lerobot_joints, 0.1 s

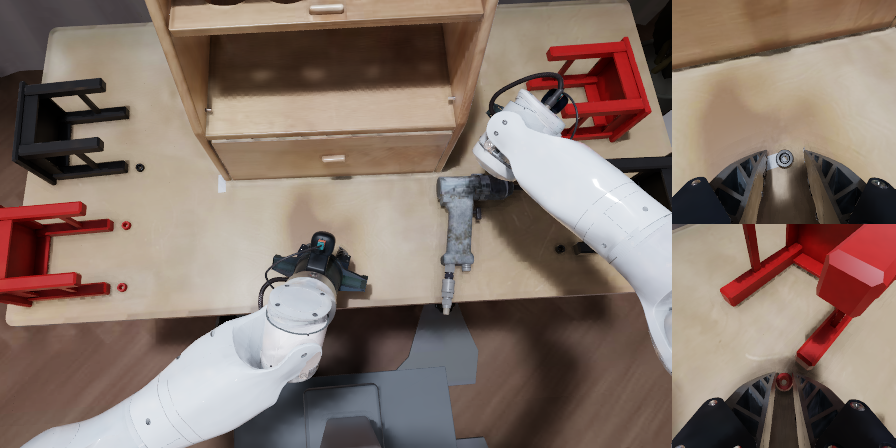R joints -37 -48 17 -69 117 1 -67, 556 -375 14, 42 -45 -79, -74 -67 -1, 13. L joints 75 -59 -29 -113 -70 36 59, 371 8 11, 58 -20 -79, -32 -95 0, 32. Camera 191 2 771, 29 -1 -96, -8 -100 -1
{"right_j1.pos": -36.7, "right_j2.pos": -47.9, "right_j3.pos": 17.1, "right_j4.pos": -69.4, "right_j5.pos": 117.1, "right_j6.pos": 0.9, "right_j7.pos": -66.6, "right_grip.pos": 15, "left_j1.pos": 74.6, "left_j2.pos": -59.4, "left_j3.pos": -29.5, "left_j4.pos": -112.7, "left_j5.pos": -70.2, "left_j6.pos": 36.3, "left_j7.pos": 59.2, "left_grip.pos": 36}

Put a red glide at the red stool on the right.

{"right_j1.pos": -36.7, "right_j2.pos": -48.4, "right_j3.pos": 16.8, "right_j4.pos": -68.8, "right_j5.pos": 116.9, "right_j6.pos": 1.1, "right_j7.pos": -66.9, "right_grip.pos": 28, "left_j1.pos": 74.7, "left_j2.pos": -59.4, "left_j3.pos": -29.2, "left_j4.pos": -112.3, "left_j5.pos": -69.9, "left_j6.pos": 36.0, "left_j7.pos": 58.9, "left_grip.pos": 7}
